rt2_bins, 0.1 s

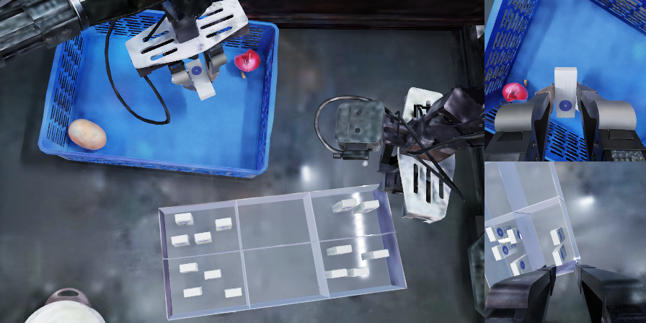R 128 -211 139, -8 18 -98, 98 -17 -11, 17. L 280 29 102, -9 -11 -99, -39 92 -7, 20. Camera 1 0 729, 24 -4 -97, -1 -100 4

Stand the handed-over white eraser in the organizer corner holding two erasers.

0 140 130 136 130 142 100 58 122 121 135 109 126 97 255
